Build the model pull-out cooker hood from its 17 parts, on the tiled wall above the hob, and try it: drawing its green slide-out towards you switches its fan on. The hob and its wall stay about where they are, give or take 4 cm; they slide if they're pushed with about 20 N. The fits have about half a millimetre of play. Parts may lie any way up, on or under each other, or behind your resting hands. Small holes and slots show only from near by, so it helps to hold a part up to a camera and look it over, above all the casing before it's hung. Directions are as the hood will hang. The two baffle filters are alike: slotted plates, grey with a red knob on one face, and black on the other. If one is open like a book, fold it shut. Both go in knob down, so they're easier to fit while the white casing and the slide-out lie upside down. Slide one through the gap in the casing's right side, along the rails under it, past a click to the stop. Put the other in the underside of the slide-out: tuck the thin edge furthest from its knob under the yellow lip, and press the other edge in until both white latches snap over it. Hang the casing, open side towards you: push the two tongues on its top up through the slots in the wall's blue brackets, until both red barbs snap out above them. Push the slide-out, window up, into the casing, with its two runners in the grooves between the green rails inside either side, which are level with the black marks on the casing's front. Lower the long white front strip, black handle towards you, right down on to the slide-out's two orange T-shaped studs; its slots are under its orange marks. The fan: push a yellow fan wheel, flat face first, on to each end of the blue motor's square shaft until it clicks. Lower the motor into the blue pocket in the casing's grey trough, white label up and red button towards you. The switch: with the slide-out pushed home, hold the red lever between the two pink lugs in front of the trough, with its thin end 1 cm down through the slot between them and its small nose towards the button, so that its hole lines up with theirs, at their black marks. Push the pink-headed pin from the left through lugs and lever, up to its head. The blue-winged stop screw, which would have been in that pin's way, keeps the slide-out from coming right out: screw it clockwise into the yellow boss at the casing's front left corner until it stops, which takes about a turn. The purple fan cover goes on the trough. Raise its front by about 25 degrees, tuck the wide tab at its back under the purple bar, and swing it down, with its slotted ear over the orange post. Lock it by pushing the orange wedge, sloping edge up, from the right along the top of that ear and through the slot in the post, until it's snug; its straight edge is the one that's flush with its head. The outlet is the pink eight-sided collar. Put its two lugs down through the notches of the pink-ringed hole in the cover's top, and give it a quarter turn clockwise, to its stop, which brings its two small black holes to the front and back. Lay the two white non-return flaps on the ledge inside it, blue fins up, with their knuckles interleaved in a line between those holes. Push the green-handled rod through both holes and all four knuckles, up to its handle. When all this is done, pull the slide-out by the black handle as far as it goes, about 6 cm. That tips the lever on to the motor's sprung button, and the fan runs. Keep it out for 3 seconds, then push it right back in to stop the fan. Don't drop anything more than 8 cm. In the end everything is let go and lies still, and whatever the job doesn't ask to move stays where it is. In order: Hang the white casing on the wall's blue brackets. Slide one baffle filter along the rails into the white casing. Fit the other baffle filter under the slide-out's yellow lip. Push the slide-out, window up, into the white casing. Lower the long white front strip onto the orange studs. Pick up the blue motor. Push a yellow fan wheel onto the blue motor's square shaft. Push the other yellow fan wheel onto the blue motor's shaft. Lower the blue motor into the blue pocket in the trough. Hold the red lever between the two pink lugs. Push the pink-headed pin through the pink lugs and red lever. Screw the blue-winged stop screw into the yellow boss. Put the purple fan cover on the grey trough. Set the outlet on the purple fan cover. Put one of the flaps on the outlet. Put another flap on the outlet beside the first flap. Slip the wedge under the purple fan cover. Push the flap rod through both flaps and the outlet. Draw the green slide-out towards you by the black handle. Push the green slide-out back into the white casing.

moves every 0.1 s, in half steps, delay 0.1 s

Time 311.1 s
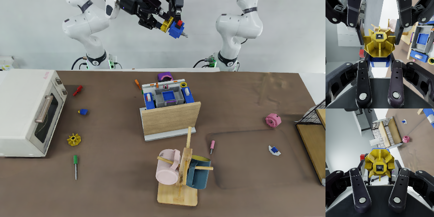C554 R506603416587533464480591536056e387586536 L514604417507538408480591536040e607588546

R492504504 L490500504
R488502506 L490500504
R484500508 L490500504
R484500508 L490500504
R484502508 L490502504
R486502508 L492504504
R486504508 L492504504
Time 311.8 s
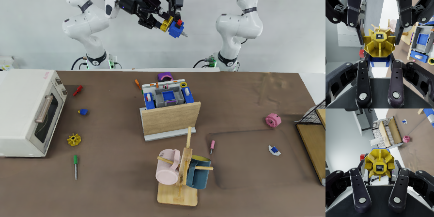C554 R505603416587533464480591535056e387587536 L514604417506538408479591536040e607588546

R486504508 L494504504
R488504506 L494504502
R488504506 L494504502
R488504506 L494504502
R488504506 L494504502
R488504506 L494504502
R488504506 L494504502
R488504506 L494504502
R488504506 L494504502
R492502504502500502490 L494504502
R498500502 L494504502
R498500502500500500514 L494504502
R498500502500500500510 L494504502
R498500502500500500510 L494504502
R498500502500500500505 L498504500
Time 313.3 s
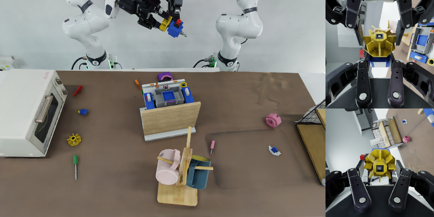C554 R505603416587533464480591535064e386587536 L512604418504538408480591536040e607588546

L516508488
L524510483502492498490
L524510483502492498490
L520510484502494498490
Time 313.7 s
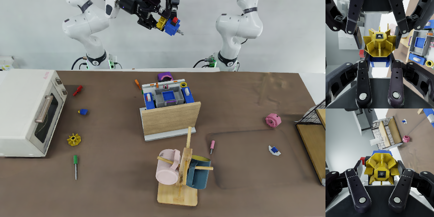C554 R506603416587533464480591535066e387587536 L511604419504538408480591536040e608588546

L512506488
L506504494
hold
hold
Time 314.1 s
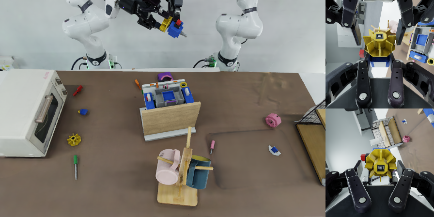C554 R506603416587533464480591535066e386587536 L513604417506538408480591537040e607588546

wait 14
R492500504 L522498503502498506490
R484496508 L546500505504496512490
R470490513 L576500512511492528490
R460486519 L599502524517488544490
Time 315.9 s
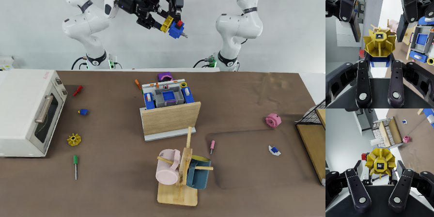C554 R504602416587533464480591535066e386587538 L515605416506540409477590538040e608588546

R442488521494500508500 L605500536521482560490
R427492522488498516500 L601498544522480573490
R416514512473496533500 L585498546524476581490
R408534500463494547500 L571502544524476585490
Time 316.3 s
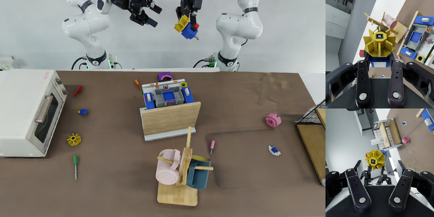C554 R497600419587534463477592530066e384590543 L528605418503554416450574546040e616590549

R404556488455490561500 L555504539526476587490
R403570476448486569500 L541506535526476589490
R405578468448482573500 L529508533526474589490
R407580464448480573500 L521508530526474589490
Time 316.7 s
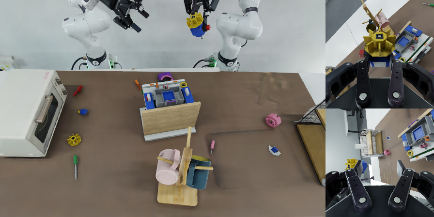C554 R484607417577548458450586507066e384594550 L535605421489565425420539545040e623593553

R409582462450474575518 L513508530526474589490e565534526
R411582460452470577518 L509506530526474589490e567536524
R413582460456466577517 L503508532526474589490
R413582458458464577500 L497510532528476591490
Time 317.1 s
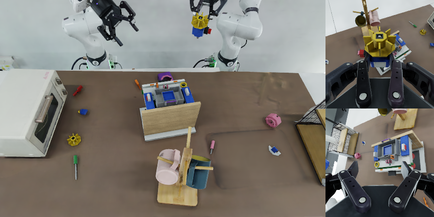C554 R471619412562562452423560479082e387594552 L536606423472568432406496534040e628595554

R415582456462462577500 L491512532528474591490
R417584452464460577500 L487512530528474591490
R421584448468456577500 L479516528528472591490
R425586442470454577500 L471518527528472591490
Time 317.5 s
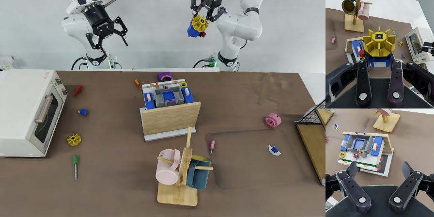C554 R458632407545573449414522454084e388594552 L533608424453562437414453517040e633597555

R427586436474450577500 L457524523526474587490
R430586432476448575500 L448526521526476583490
R430586430478446576500 L442530517520480568490
R432586430480444574500 L436530509517484554490
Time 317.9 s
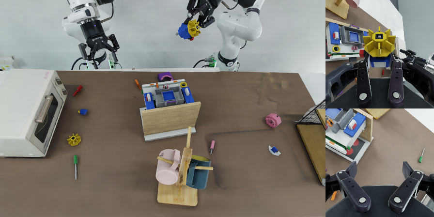C554 R446645402528581449427484433084e390591548 L525612426438549438438421499040e636597553

R434588430484442574500 L436528501513486538490
R436588433488438574500 L436526493509490530490
R436588431490436572500 L456514489506492520490
R438588429492434570500 L476504491502494516490
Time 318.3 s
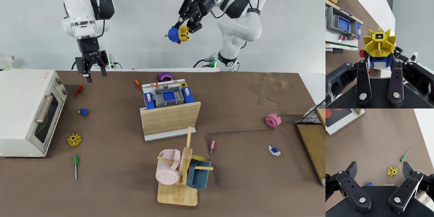C554 R435658395512586450461458418084e393587540 L516618427434543438453412490040e635594548

R438590429496434568500 L492492494502496512490
R440592429498432568500 L500482498500496512490
R442594429502430566500 L502480500500498512490
R444596427504428566500 L504482500500498510490
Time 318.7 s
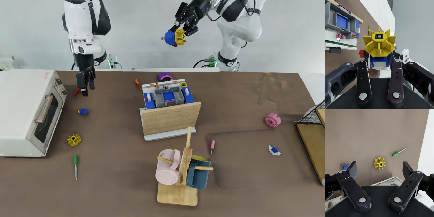C554 R422673388497587451510452413084e396583528 L513619426434542438455411488040e633592546

R446598425509426564500 L504488502500498508490
R448598421511426562500 L504492502
R450598417513426558500 L504496500
R452600415515426556500 L504498502
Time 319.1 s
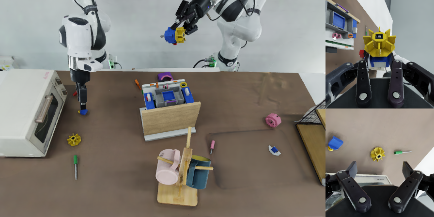C554 R413685382487587453548465420084e398581516 L513617426433540437458410488040e633592545

R458596417515432550500 L504500502
R464594421515436546500 L504502502
R474586425513444538500 L504502502
R482580430511450530500 L504502502
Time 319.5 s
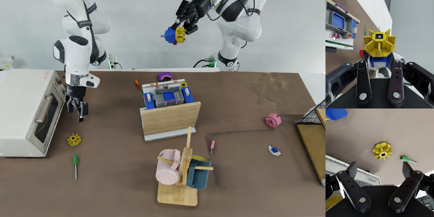C554 R404698375478587456577487437084e399581500 L513617426433539437458410488040e633592545

R489572436508464520500 L504502502
R495566440504474512500 L504502502
R503548450500482508500 L504502502
R509532460498486504500 L504502502
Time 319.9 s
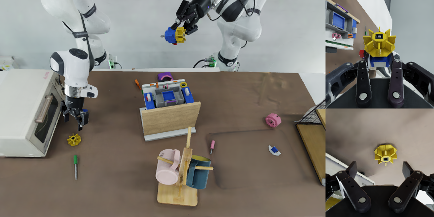C554 R400707370475587458585499448084e399583488 L513617426433539437458410488040e633592545

R513520468498488502500 L502500502
R515514474496490502500 L502498502
R513512476496492502500 L502498502
R513512478498492500500 L502498502
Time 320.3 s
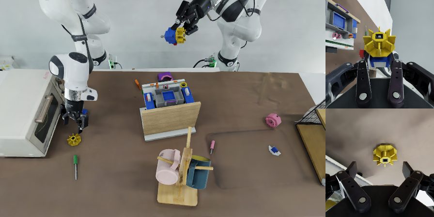C554 R400709368475587457587500450084e399585485 L513618426433540437458410488040e633592545

R512514480498494500500 L502498502
R508512484
R506510490
R504504496
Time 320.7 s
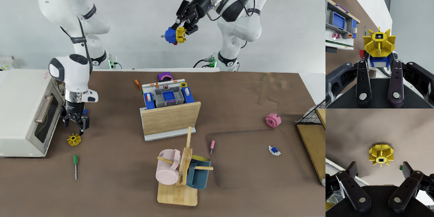C554 R401711366477587456588500453084e399585482 L514617426433539437458410488040e633592545

hold
R502494502
R502494504
R500494506
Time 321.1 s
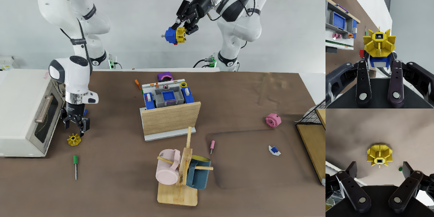C554 R401712365477587456588499453084e399586481 L514617426433539437458410488040e633592546

R500494506
R498494506
R498494506
R498494506
R498496506
R498496506
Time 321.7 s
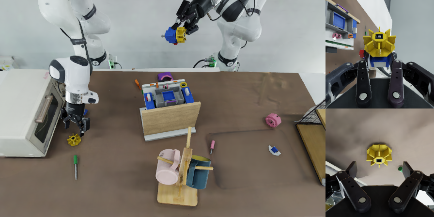C554 R401711365477586455588499453084e399586481 L514617426433539437458410488040e633592546

R498498506
R500500508
R500502506
R498502506
